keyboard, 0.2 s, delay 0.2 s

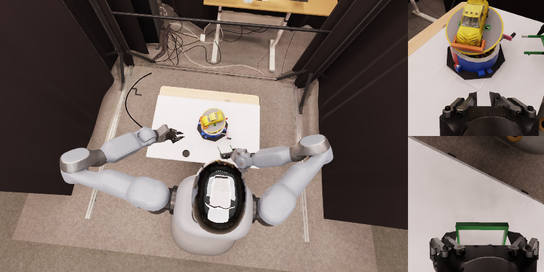R 171 1331 329, -21 90 39, -93 -6 -36, 88. L -119 1239 414, 57 77 28, 44 0 -90, 23. Camera 1400, 1 95 31, 100 -1 0

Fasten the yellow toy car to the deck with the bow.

R> a8 r28 w8 k6 e5 j3 x16
